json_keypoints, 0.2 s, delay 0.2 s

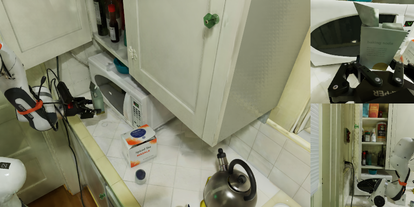R 554 42 141, 81 -50 -31, -52 -86 2, 75. Camera -120 -636 944, 67 36 -65, 47 -88 0
{"arm": {"points": [456.5, 101.6, 178.6, 578.2, 82.3, 140.4, 529.2, 1.3, 142.5]}}

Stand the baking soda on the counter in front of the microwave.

{"arm": {"points": [461.7, 104.3, 72.1, 574.9, 70.6, 37.4, 547.0, 22.6, 37.5]}}
